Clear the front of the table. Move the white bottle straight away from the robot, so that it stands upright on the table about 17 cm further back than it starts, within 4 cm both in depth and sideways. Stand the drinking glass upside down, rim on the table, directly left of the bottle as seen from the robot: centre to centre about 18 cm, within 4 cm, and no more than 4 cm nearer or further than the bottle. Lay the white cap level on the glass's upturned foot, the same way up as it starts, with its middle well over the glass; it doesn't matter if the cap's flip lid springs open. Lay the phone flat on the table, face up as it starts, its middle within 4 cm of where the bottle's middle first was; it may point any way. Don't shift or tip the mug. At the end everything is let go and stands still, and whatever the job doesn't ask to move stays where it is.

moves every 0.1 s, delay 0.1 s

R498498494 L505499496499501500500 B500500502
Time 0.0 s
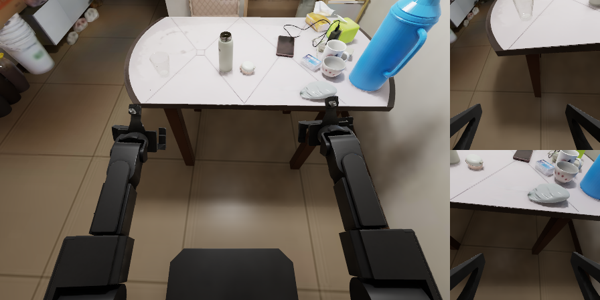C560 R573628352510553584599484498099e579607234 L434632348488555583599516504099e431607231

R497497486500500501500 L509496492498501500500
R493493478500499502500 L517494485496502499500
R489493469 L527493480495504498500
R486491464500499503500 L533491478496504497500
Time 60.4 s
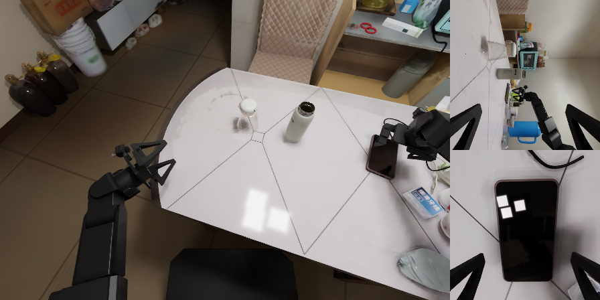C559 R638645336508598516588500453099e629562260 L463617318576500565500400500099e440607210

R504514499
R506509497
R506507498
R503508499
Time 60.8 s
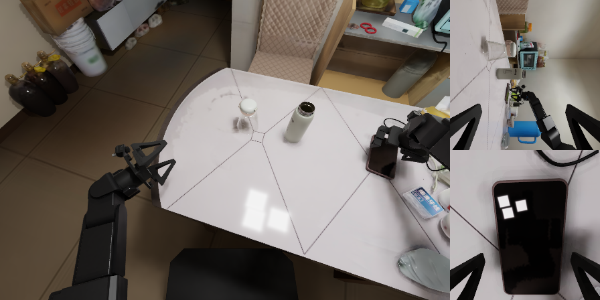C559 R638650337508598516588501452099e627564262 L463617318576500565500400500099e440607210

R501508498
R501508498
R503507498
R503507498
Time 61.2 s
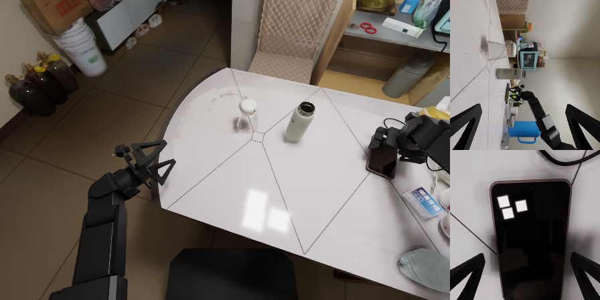C559 R638652337508598516588501452099e625565264 L463617318576500565500400500099e440607210

R502507498
R502507497
R503507498
R503507498
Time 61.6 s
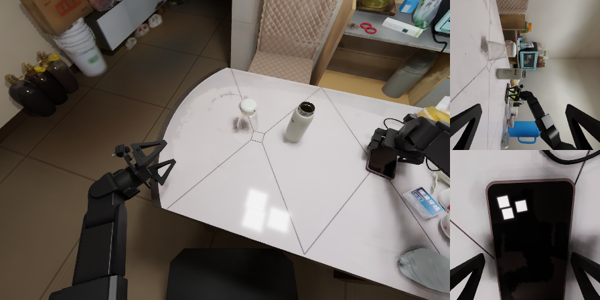C559 R639654337508598516588501452099e624565265 L463617318576500565500400500099e440607210

R503507498
R502505497
R502503497
R502501498
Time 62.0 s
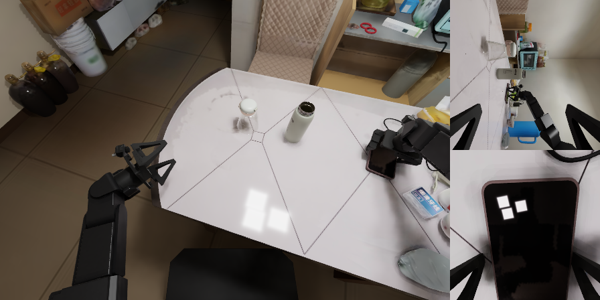C559 R639656338508599515588501452099e623566266 L463617318576500565500400500099e440607210

R502501498
R502501498
R502502498
R501501498
hold
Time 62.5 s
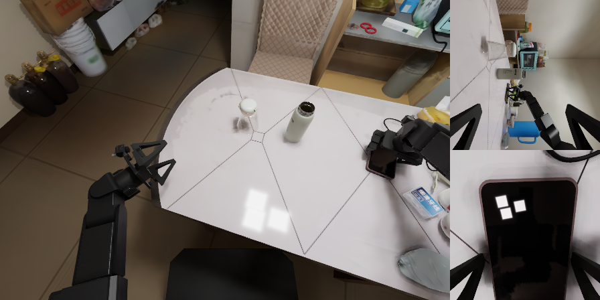C559 R639656337509599515588499453099e623566266 L463617318576500565500400500099e440607210

hold
hold
R500500500501500501473
R500500500501500501473
R501500499500500500484
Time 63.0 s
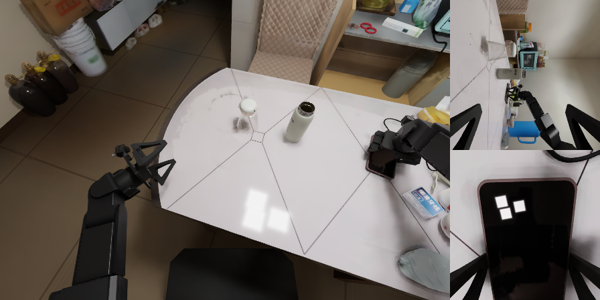C559 R639656337509598515588499453088e623566266 L463617318576500565500400500099e440607210

R501499499500500500485
R501499499500500500485
R500500499500500500485
R499493500
R499486500
R497474501
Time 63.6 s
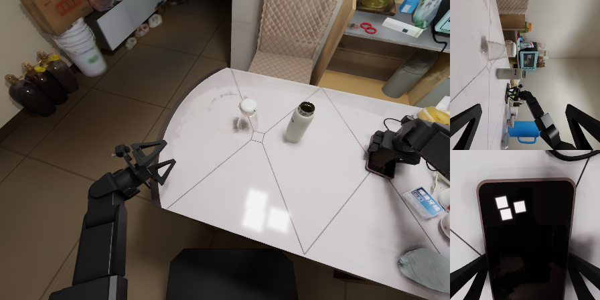C559 R638655337509599514588499453088e623566266 L463617318576500565500400500099e440607210

R497466500
R484468498
R470474498503498501490
R464483497503496503490
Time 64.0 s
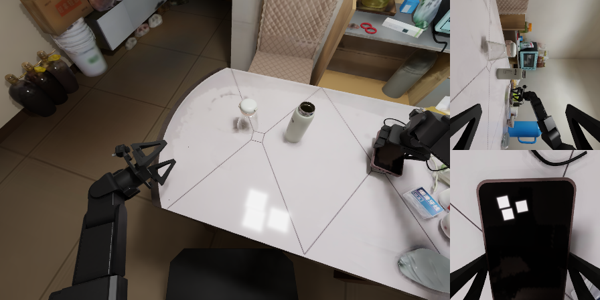C559 R637646335511598513587497452088e628563261 L463617318576500565500400500099e440607210

R461491496502496503490
R466492494
R463493493502497500490
R473495496502496500490
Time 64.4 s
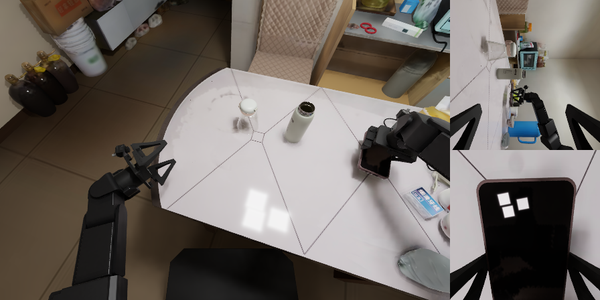C559 R623644332509599514588499453088e629564257 L463617318576500565500400500099e440607210

R470497496501496501490e495510494
R468498493e493513495
R455499493502498503490
R464499496502496502490
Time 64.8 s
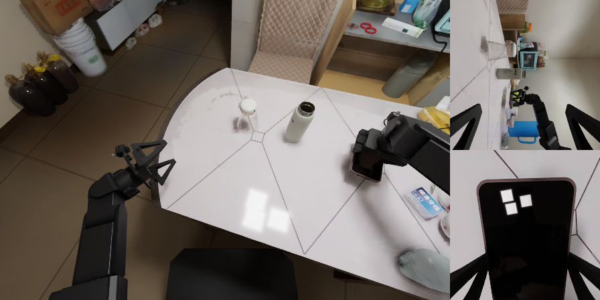C559 R614643329510598514589498454088e628567255 L463617318576500565500400500099e440607210

R468497497502497501490
R468498493
R458498491500497501490
R463500494500495502490
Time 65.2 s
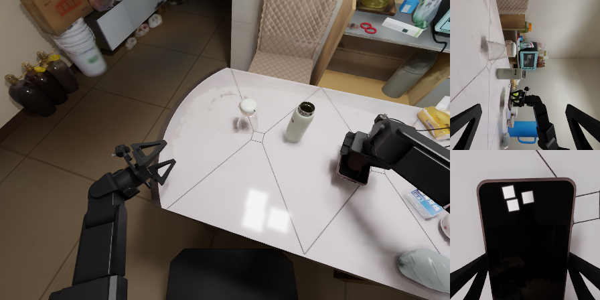C559 R603643326510598516589498454088e625571255 L463617318576500565500400500099e440607210

R465501493501495501490
R468499492
R459499490501497501490
R464500494500496502490
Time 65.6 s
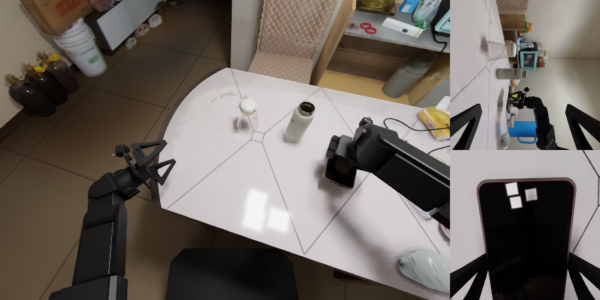C559 R594643324510598516590498456088e623574256 L463617318576500565500400500099e440607210

R464500494500496502490
R467499495
R459499494501497501490
R464499496501496502490
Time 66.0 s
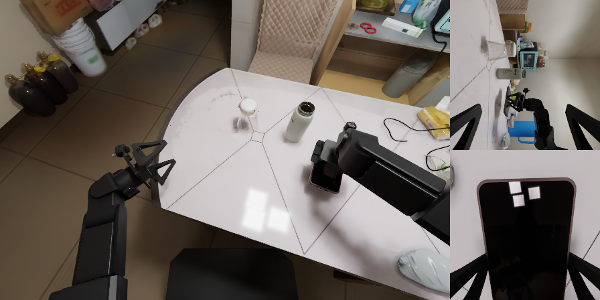C559 R580645320510598515591498458088e617578258 L463617318576500565500400500099e440607210

R465498499501496502490e483512506
R467497500e480512508
R458499498
R465499498501497502490
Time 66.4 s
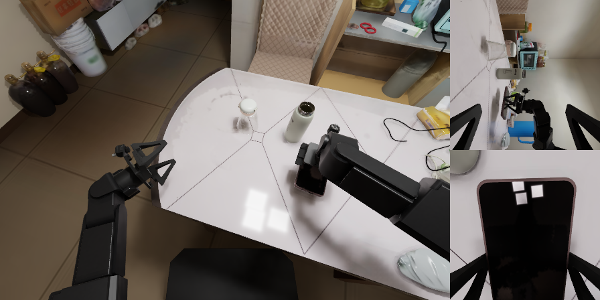C559 R569646318509599515591498459088e611583260 L463617318576500565500400500099e440607210

R471501502502496501490
R480504504
R479508502
R480506501
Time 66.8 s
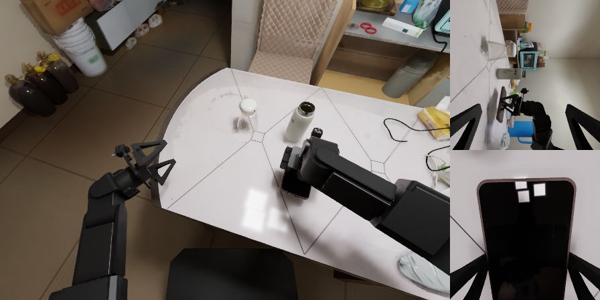C559 R558647317507598516593499462088e605586262 L463617318576500565500400500099e440607210

R490507501
R497510501e491509493
R499512500e491510491
R494511497
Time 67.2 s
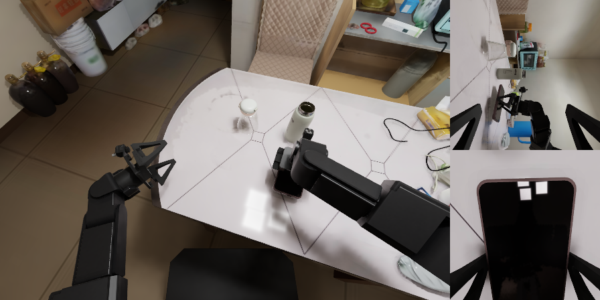C559 R554650318508598518593499463088e600589263 L463617318576500565500400500099e440607210

R496508498
R500505502
R499505502
R497506501
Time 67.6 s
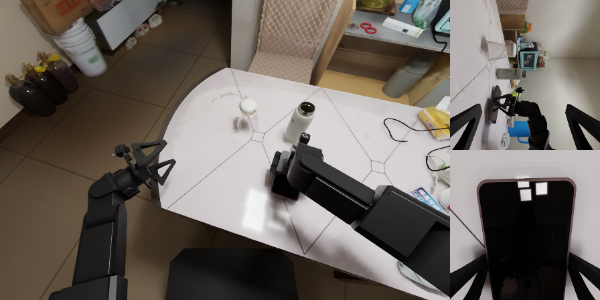C559 R553653318508598517593499463088e598591261 L463617318576500565500400500099e440607210

R497507500
R498504499
hold
hold
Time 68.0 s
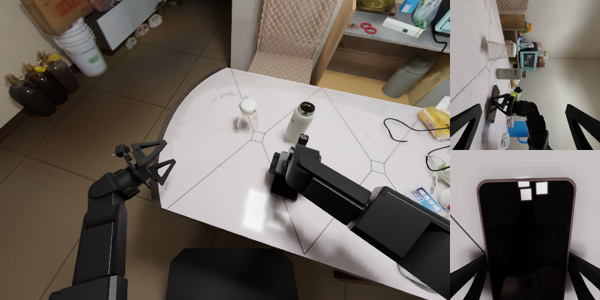C559 R553655318508598517593499463088e597592260 L463617318576500565500400500099e440607210

hold
hold
R498500500
hold
hold
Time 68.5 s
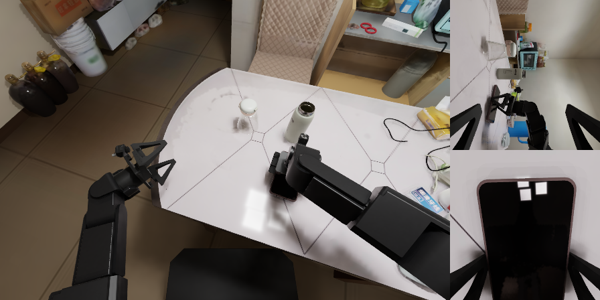C559 R553655318508598517593499463088e597592260 L463617318576500565500400500099e440607210

hold
hold
hold
R500499500500500500514
R500500500500500500513
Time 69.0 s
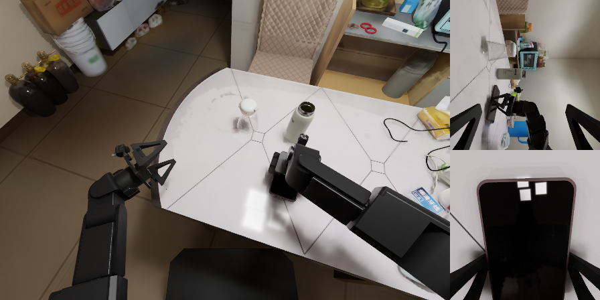C559 R552655318507598517593500463088e597592260 L463617318576500565500400500099e440607210

R500500500500499500512
hold
hold
hold
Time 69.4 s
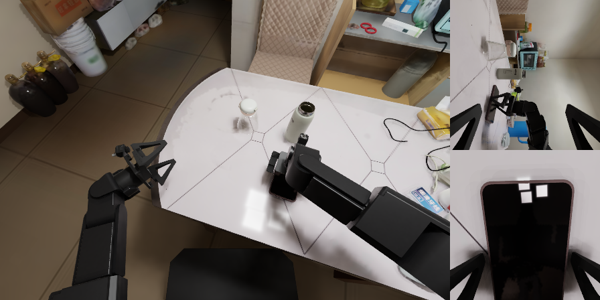C559 R552655318507598517593500463099e597592260 L463617318576500565500400500099e440607210

hold
R501494500
R501488500
R500478499502500499500
R502469499504499498500
R501460496511498497500
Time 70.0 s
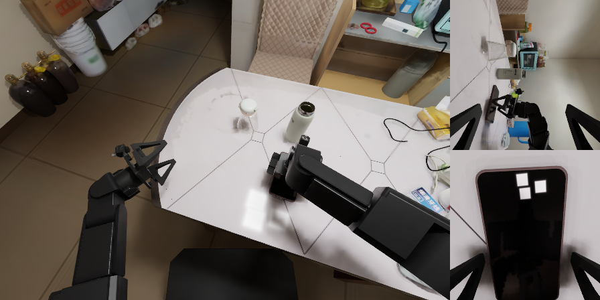C559 R552652315507599514592499461099e598591260 L463617318576500565500400500099e440607210

R501457489515497495500
R497463480514496496500
R495469480513496496500e507499491
R496476484510497497500e504502491
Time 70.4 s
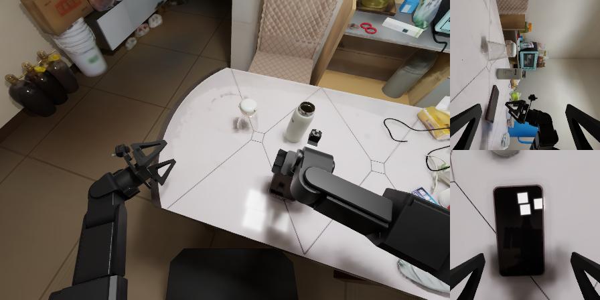C559 R554637312514593533592500461099e603588261 L463617318576500565500400500099e440607210

R496488481505498499500
R500493490503498498500
R502496496
R503497501
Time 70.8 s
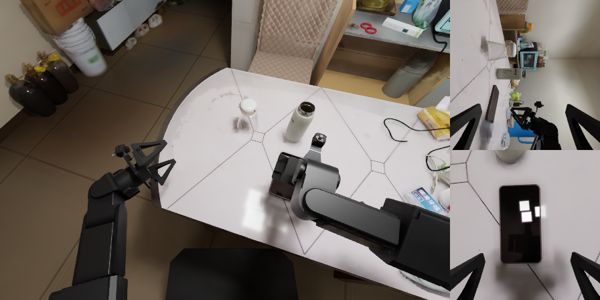C559 R552633307515591539593501462099e604589259 L463617318576500565500400500099e440607210

R503497501
R503498501
R502498501
hold
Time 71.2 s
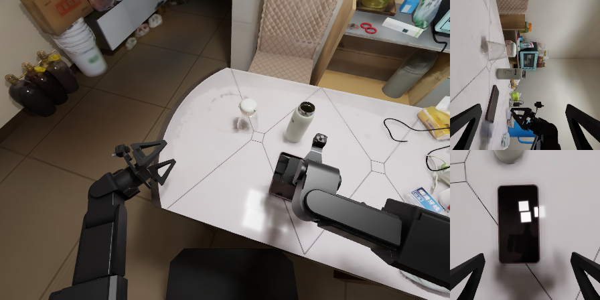C559 R553632307516591539593500462099e604588259 L463617318576500565500400500099e440607210

hold
hold
hold
hold
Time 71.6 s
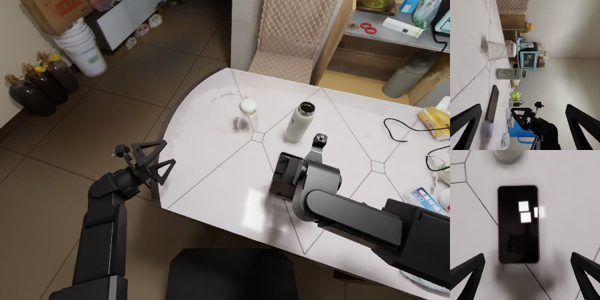C559 R553632307516590540593500463099e604588259 L463617318576500565500400500099e440607210

hold
hold
hold
hold
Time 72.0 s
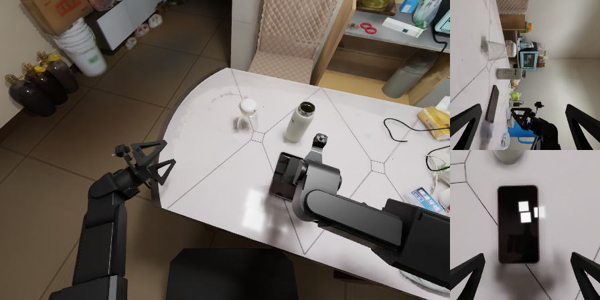C559 R553632307516590540593500463099e604588259 L463617318576500565500400500099e440607210

hold
hold
hold
hold
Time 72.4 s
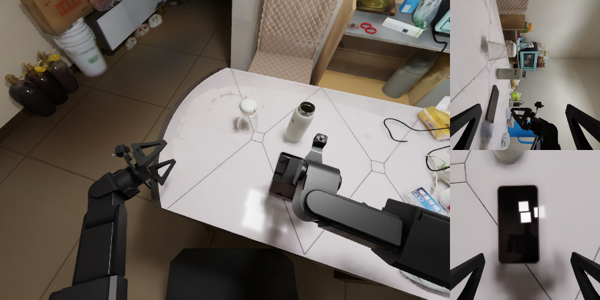C559 R553632307516590540593500463099e604588259 L463617318576500565500400500099e440607210

done
